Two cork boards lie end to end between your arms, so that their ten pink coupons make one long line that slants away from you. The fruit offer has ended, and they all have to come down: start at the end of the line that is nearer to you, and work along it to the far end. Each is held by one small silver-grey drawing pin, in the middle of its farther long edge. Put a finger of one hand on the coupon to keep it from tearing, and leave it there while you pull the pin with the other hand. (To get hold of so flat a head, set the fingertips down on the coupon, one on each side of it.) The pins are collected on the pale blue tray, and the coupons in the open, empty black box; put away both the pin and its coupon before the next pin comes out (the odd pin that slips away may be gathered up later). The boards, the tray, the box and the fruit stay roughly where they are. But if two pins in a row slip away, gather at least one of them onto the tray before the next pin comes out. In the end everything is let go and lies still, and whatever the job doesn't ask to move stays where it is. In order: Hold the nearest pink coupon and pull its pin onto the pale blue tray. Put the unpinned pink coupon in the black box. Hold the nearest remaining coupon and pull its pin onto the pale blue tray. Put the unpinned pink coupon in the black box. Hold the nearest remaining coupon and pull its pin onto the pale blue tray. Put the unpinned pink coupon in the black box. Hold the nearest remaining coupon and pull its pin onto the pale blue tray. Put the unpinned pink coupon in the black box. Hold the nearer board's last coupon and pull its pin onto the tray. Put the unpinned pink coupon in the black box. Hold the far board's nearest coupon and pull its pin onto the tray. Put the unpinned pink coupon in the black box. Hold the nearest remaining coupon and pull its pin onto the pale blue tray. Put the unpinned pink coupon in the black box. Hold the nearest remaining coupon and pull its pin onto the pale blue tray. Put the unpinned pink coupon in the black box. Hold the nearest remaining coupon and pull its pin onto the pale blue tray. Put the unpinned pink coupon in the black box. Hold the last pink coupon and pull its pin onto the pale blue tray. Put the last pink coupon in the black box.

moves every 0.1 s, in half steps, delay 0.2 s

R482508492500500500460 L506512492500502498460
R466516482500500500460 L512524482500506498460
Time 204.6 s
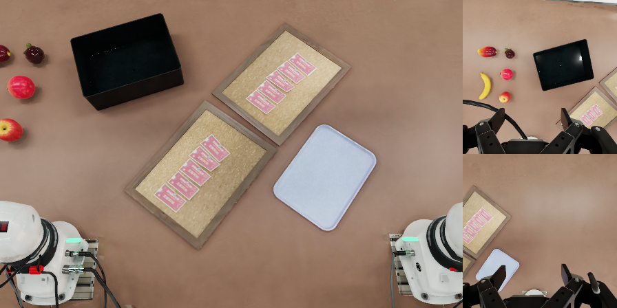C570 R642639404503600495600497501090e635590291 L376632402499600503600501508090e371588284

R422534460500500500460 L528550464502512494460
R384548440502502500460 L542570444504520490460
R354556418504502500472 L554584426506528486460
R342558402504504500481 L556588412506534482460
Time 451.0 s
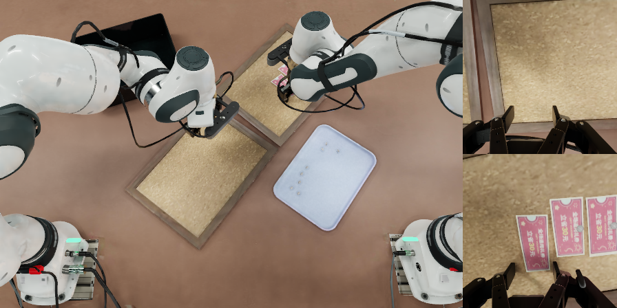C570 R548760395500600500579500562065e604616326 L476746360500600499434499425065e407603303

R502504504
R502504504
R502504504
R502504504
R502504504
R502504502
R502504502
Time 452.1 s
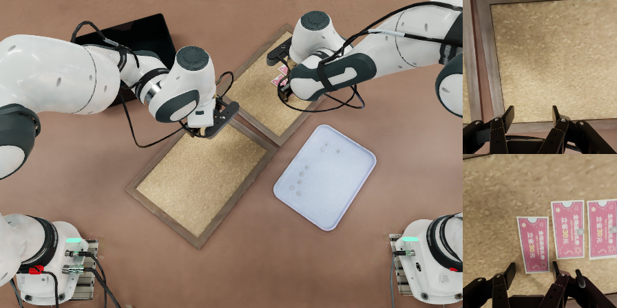C570 R547760396499600501577500564056e604616326 L476746360500600499434499425065e407603303

R510504488496500498461
R510504488496500498461
R510504488496500498461
R510504488
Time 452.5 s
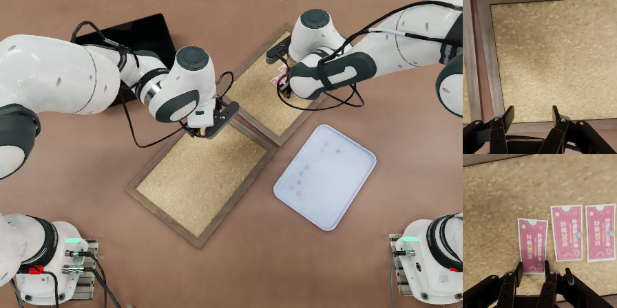C570 R547759396499600501577500564039e604616326 L476746360500600499434499425065e407603303

R510504488
R510504488
R510504488
R510504488
R510504488
R510504488
R510504488
R506496492
R504486494
R504474494
R502464494
R486458488
R468452480500498500490
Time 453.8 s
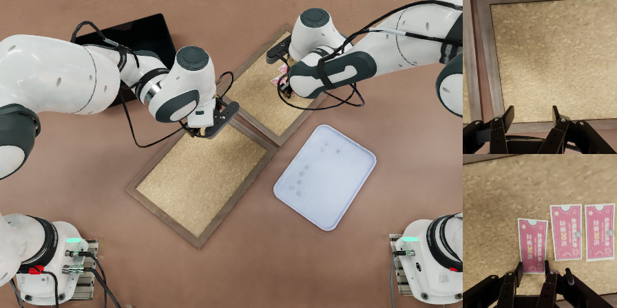C570 R547759396500600500577500564039e604616326 L476746360500600499434499425065e407603303

R432446466500494500490
R402442454500492500490
R386450448502488500490
R380460446502488500490
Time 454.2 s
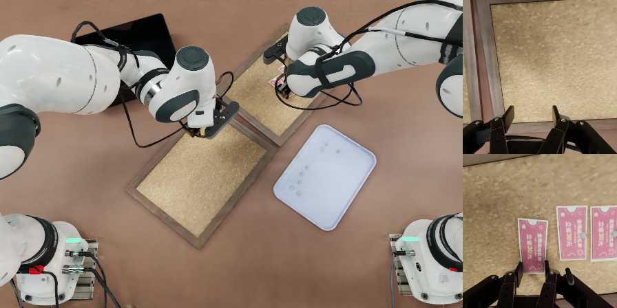C570 R544757394500600499575501566039e603616325 L476746360500600499434499425065e407603303

R400482456504490500490
R420502470504492500490
R446514486504494500490
R462520498
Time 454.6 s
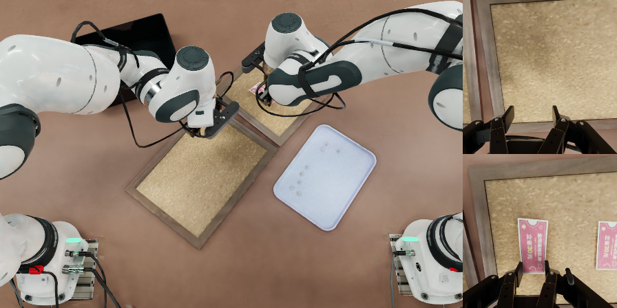C570 R528754386500600499569501572039e598616322 L476746360500600499434499425065e407603303

R472514506
R476508510
R476500510
R478496508
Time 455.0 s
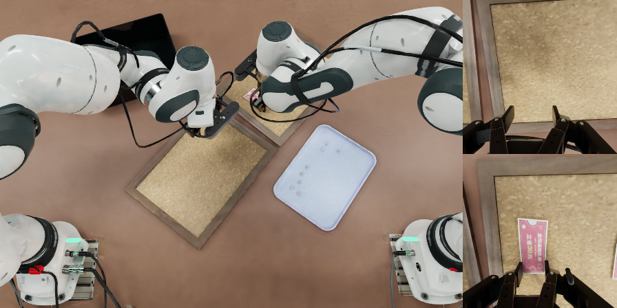C570 R525758384501600498567501574039e595619323 L476746360500600499434499425065e407603303

R478496508504502502524
R478496506504502502524
R478496506504502502524
R480494506504502502518
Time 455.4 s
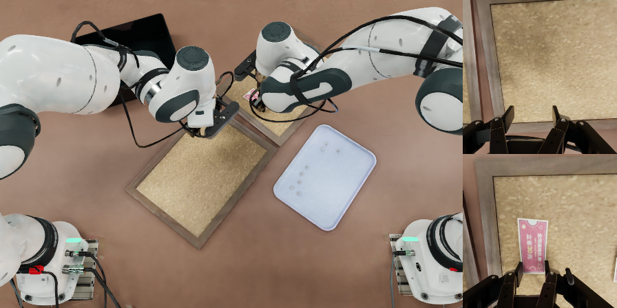C570 R525759384501600498567501574045e595620324 L476746360500600499434499425065e407603303

R480482506504502502505
R478470508
R480456504
R486446500
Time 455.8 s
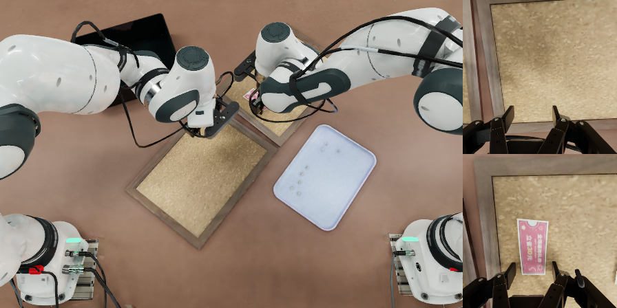C570 R524759384501600498567501575063e595620324 L476746360500600499434499425065e407603303

R498448502502502500466
R508448504502502500466
R526448518502510498467
R540446530500516498483
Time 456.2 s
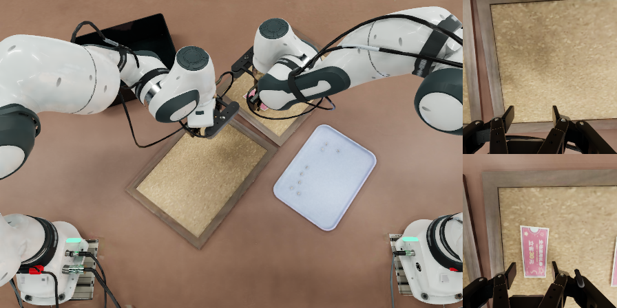C570 R522756386500600499567501575054e595620324 L476746360500600499434499425065e407603303

R558446550500532498500
R570446564500546500500
R576452572500564500500 L516500512
R576456572500576502500 L530500526
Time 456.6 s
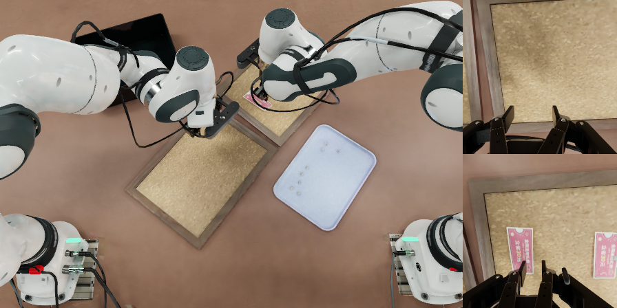C570 R529752394501600500574499567029e598619324 L476746360500600499434499425065e408603303

R574460570498588502500 L560502550
R570462568498596502500 L584506570
R566464568498602502500 L602512584
R562466568498606502500 L610520590
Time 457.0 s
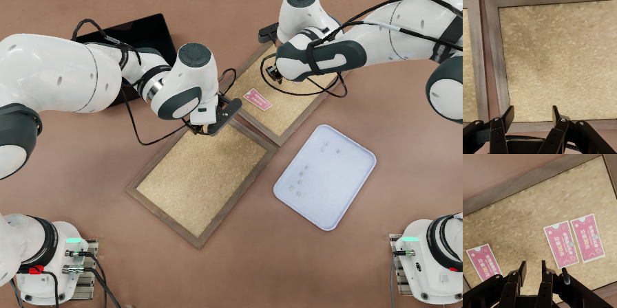C570 R541750405501600501593499538029e601618326 L480745363501600500434501425065e409604304

R556472566498606504500 L614526592498502502500
R550478564498606504500 L614528594
R538488558500600504500 L612528594
R530498552500594504500 L610528594498504502500
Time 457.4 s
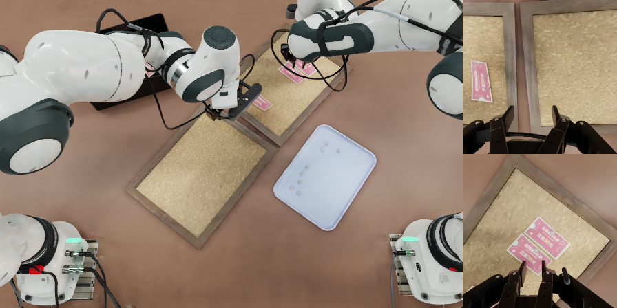C570 R554747418501600500598499480029e603619328 L495744376501600501434501425065e417614310

R518506542498584504500 L600530586
R508510532498574502500 L590534578
R498508522498556502500 L568534562
R490504514500542502500 L552532548
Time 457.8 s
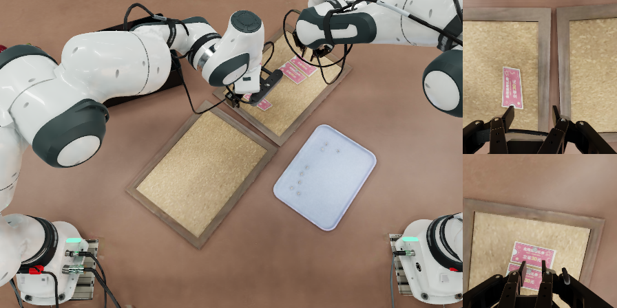C570 R561748424501600500583499444029e603621330 L508745385501600501434501425065e424625316

R486496508500526502500 L532526532
R484490504500518504500 L518518520
R484486504500512504500 L510512514
R486486502500510504500 L506508508
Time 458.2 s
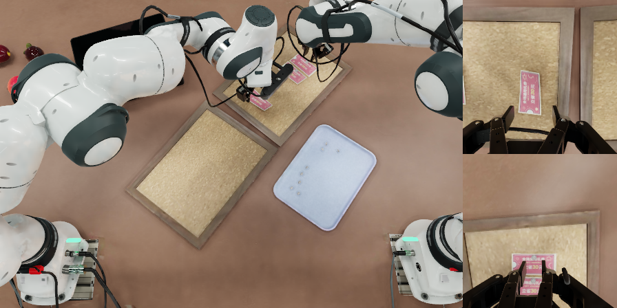C570 R562750426502600500571499429029e602623331 L514748391501600501434501425065e428635319

R488486502500508502500 L504508508
R488488502500508502500 L504510506
R488488500 L504510506
R492492498 L504510506
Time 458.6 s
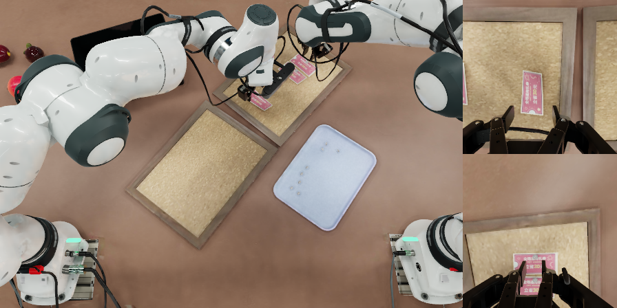C570 R561750427501600500568500427029e601623331 L515748392500600500433500425065e429637320

R496496498 L502506504
hold
R504500500
R504500500 L500496498
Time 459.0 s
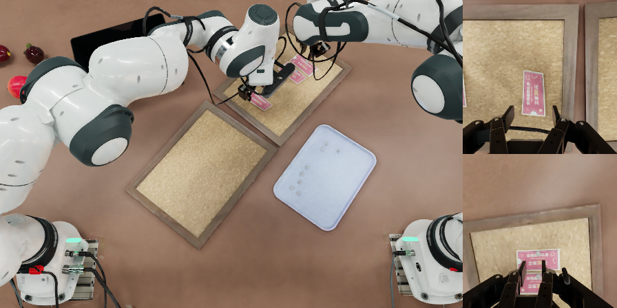C570 R560749427500600500567500426029e600623330 L516750393500600500433500426065e429639320

L498496498
L498498498
L498498498
L496498498
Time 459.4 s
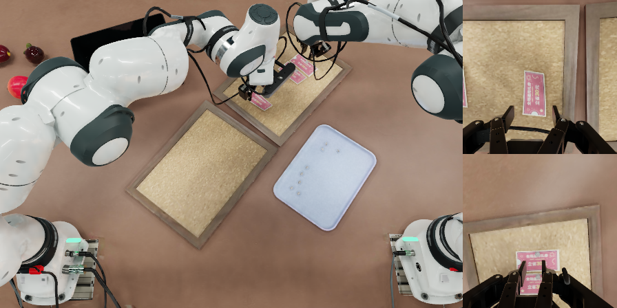C570 R560749427501600500567500426029e600623330 L516750393500600500433500426065e429639321

L496498498
L496498498
L496498498
L498514496500504500500
L500528492500508500500
L504542490500512500500
L506552490500514500500
L506550496500510500500
L508542502502506498500
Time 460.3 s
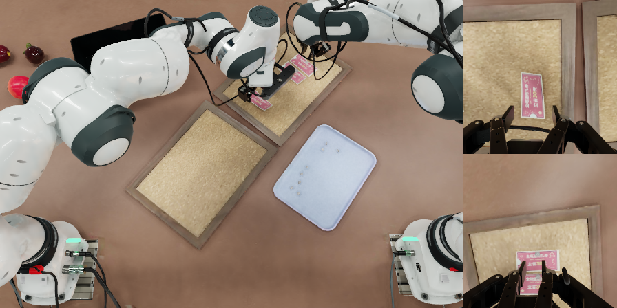C570 R560749427501600500567500426029e600623330 L516752391500600499430499429065e430640321

L508530508
L510520510
L510514510
L510512510
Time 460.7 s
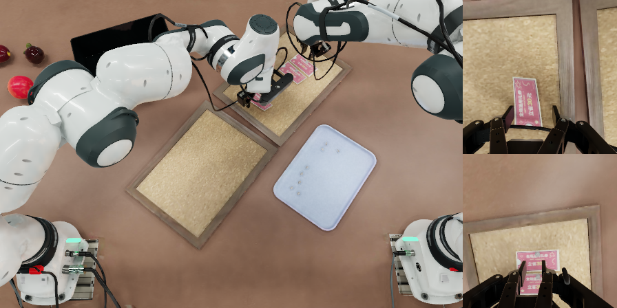C570 R560749427501600500567500426029e600623330 L515758390499600498428498431065e430642321

L510512510
L510514510
L510514510
L510514510
L510512510
L510510510
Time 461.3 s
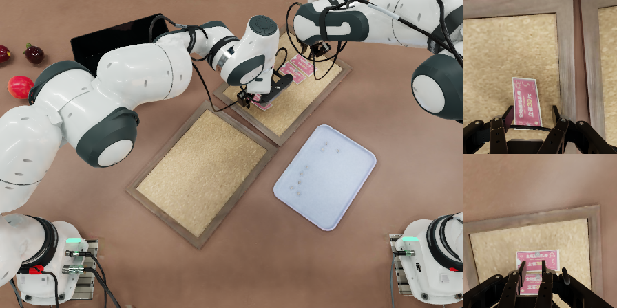C570 R560749427500600500567500426029e600623330 L515758390499600498428498431065e430643321

L508510510
L506506508
L504502506
L502502504
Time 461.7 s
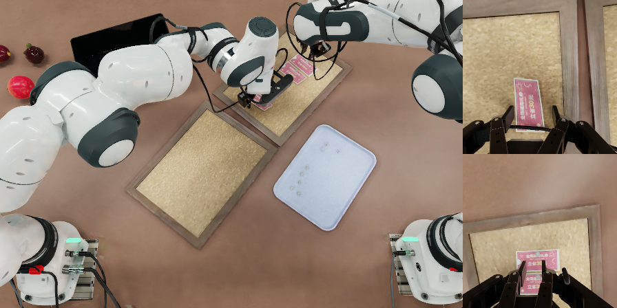C570 R560749427500600500567500426029e600623330 L516759391500600499427499431065e431644321

L500500502502500502460
L498498502502500502460
L496500500500500502460
L492506496500500504460
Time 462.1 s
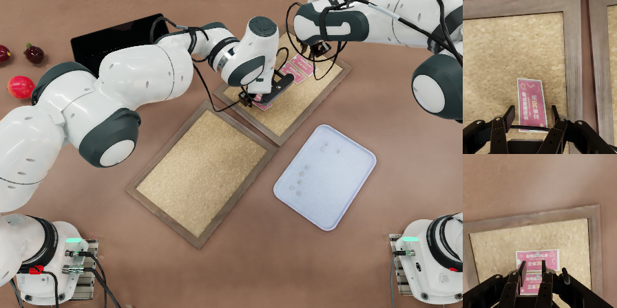C570 R560749427500600500567500426029e600623330 L517759392501600499427500431054e431644322

L492506496500500504460
L492506496500500504460
L492506496500500504460
L492506496
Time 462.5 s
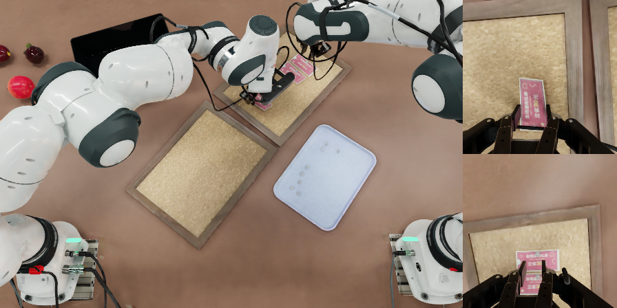C570 R560749427500600500567500426029e600623330 L517758392501600499427501431044e431644322

L492506496
L492506496
L492506496
L492506496
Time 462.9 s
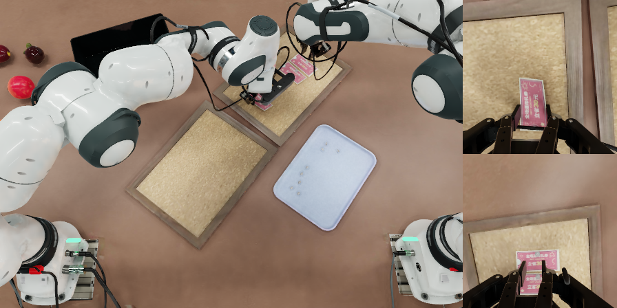C570 R560749427500600500567500426029e600623330 L517758392501600500427501432044e431644322

L492506496
L494506496
L494506498
L494506498
L494506498
L494506498
L494506498
L494506498
L494506498
L494506498
L494506498
L496496498
L496488498
L496476498
L498464498
R496498494 L492440502
